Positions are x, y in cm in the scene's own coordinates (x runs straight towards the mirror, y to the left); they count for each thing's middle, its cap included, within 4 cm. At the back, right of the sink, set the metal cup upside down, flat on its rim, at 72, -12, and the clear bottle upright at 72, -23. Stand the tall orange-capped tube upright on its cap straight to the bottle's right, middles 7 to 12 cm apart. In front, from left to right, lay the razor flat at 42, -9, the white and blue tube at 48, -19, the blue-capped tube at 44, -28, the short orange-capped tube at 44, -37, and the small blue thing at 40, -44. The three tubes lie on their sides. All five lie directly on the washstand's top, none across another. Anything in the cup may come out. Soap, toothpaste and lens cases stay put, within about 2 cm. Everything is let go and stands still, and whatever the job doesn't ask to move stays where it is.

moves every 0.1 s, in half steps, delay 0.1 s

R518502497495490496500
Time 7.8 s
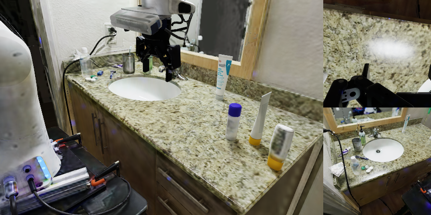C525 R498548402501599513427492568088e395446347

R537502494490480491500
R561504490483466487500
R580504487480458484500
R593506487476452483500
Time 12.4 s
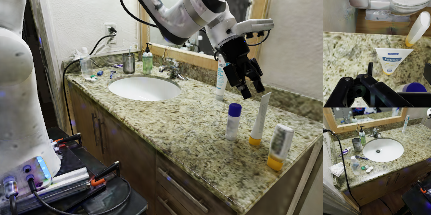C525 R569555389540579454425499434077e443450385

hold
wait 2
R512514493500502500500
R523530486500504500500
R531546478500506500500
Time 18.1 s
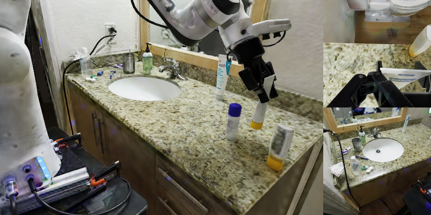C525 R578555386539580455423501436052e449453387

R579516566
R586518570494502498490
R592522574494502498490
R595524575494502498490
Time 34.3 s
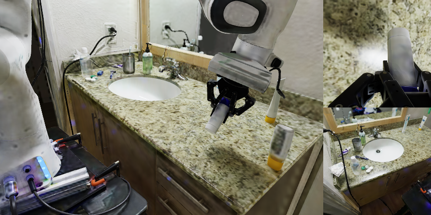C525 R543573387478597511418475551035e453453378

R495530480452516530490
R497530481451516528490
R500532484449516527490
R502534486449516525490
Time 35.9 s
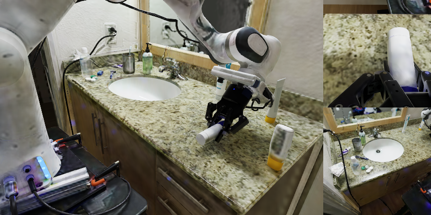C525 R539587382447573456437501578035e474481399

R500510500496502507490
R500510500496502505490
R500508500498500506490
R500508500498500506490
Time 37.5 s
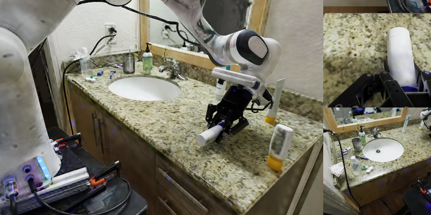C525 R539588382446571455437501578035e475482399

R500504500
hold
hold
hold
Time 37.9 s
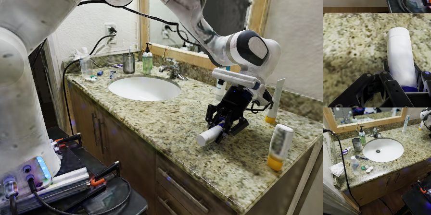C525 R539588382446571455437501578035e475483399

R500502500501500504518
R500502500501500502518
R511470505501500502518
R522438510502500501511
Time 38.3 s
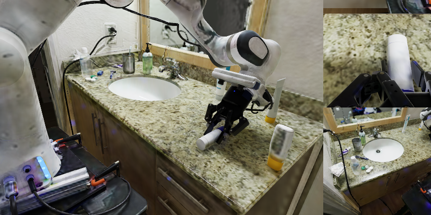C525 R539587382445570455437501578050e475483399

R529426502508506486500
R529426492516510471500
R522438473522514460500
R516454465526516453500
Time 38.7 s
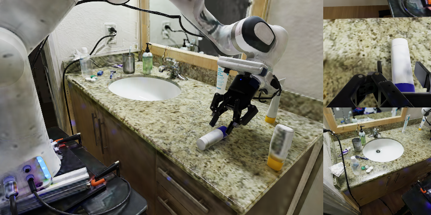C525 R546577381451576457439505579053e472478397

R506470464529518450500
R497482466529518448500
R494490471531518448500
R491492474531518448500
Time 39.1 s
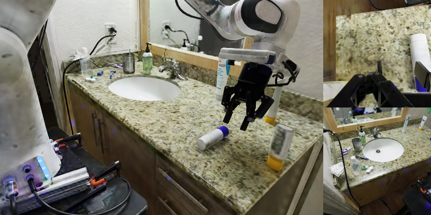C525 R552572373470590468446512583053e464465390

R489494478531516448506
R489494478532516447506
R491494481532516447509
R490492483532516447500
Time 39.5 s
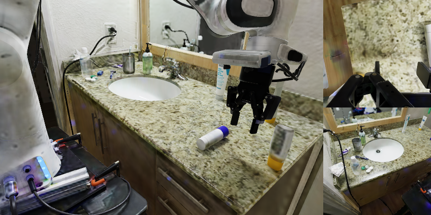C525 R556570368492598480454514588059e454455382

R490492483532514447508
R492490483530514446500
R492490483530512446508
R493490481530510446505
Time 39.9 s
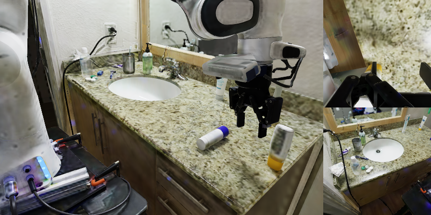C525 R559569363517598491464514592068e446450376

R493488481530508446505
R494488477527508447500
R495486480524506451500
R492488483515504461500
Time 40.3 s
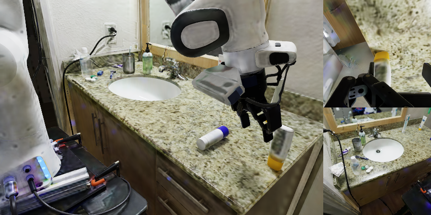C525 R561569360542591504472508596073e442448372

R495486482511502468500
R493488481508502471500
R494488476508504471500
R499488475506504473500
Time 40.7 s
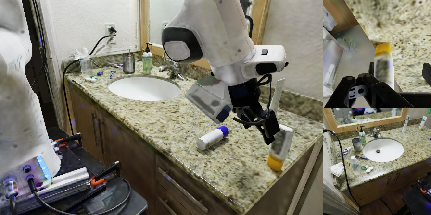C525 R562569359555583511475504597073e442447372

R506486471507504469500
R508488471504504472500
R510492472506504473500
R513498475506504471500
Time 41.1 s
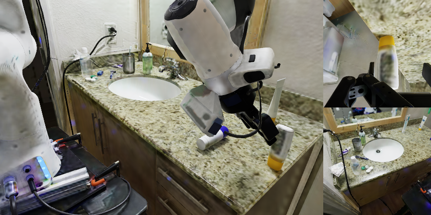C525 R563567357566573514477503597073e442448370

R513502475508504471500
R509506476505504476500
R507508475503504480500
R505512481505504481500
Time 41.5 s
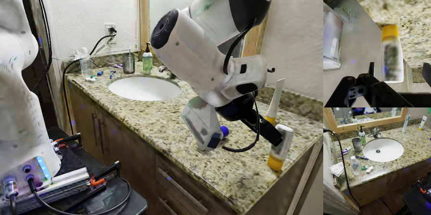C525 R566566356576562517478500598073e443448369

R500512485504504487500
R494514486500504492500
R485514486
R484512489
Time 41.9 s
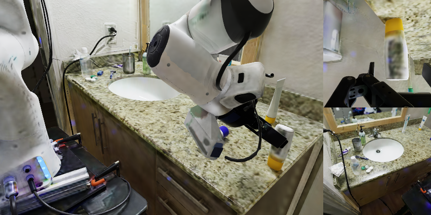C525 R568566355580557518479500598073e444448368

R482510489
R482510489
R482512489
R482512489
R482512489
R480512488
R480512488
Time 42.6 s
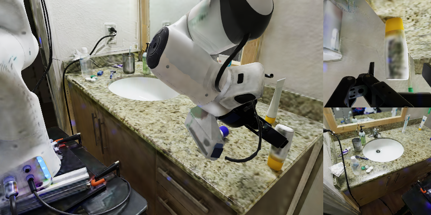C525 R568566355581556517479500598073e444448368

R482510489
R482510491
R484510491
R484510491
R484510491
R484510491
R484510491
